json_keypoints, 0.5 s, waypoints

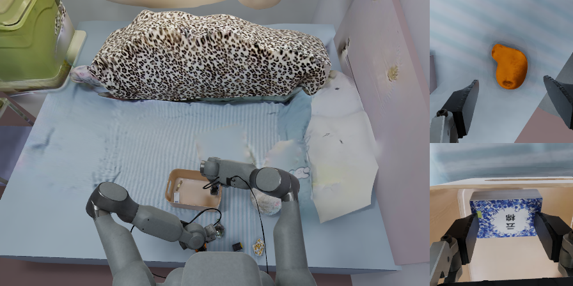R 504 32 68, 0 3 -100, -100 9 1, 54. L 217 94 63, 0 0 -100, -88 -48 0, 64. Camera 49 10 1413, 48 2 -88, 4 -100 0
{"right": {"points": [504.0, 29.1, 187.6, 540.3, 29.0, 67.4, 466.9, 35.4, 67.9]}, "left": {"points": [217.1, 93.5, 182.6, 180.0, 73.7, 62.6, 253.7, 113.9, 62.6]}}

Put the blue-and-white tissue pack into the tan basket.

{"right": {"points": [503.3, 33.9, 141.8, 545.6, 34.2, 21.4, 458.8, 42.2, 22.4]}, "left": {"points": [216.1, 92.8, 182.4, 179.4, 73.5, 62.4, 252.6, 113.3, 62.5]}}
